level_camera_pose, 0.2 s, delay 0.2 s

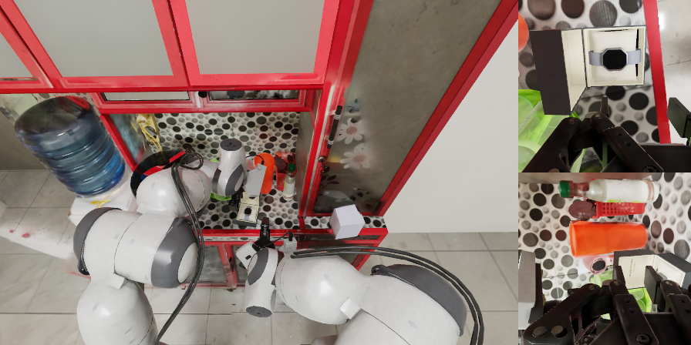R 13 884 478, 7 34 94, -3 94 -34, 26. L -98 934 598, -1 100 0, -22 0 -98, 61. Camera 1075, -1 78 63, 100 1 0
R503721369507534594497594466026 L475734399499600500478500402061

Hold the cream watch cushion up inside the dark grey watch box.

L478744404499600500483500401062
